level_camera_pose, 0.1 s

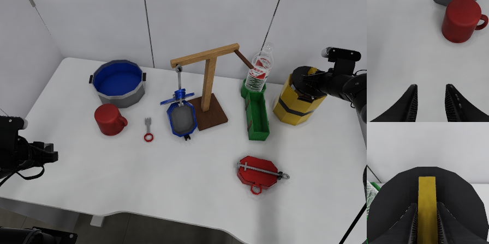R 401 531 490, 5 63 77, 99 7 -12, 16. L -341 515 249, 3 79 61, 100 0 -5, 26. Camera 716, 0 85 53, 100 0 0
R600633373505563577599507488016 L415629312503579561600500495026

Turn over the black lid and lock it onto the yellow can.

R599635373508564577599501489000
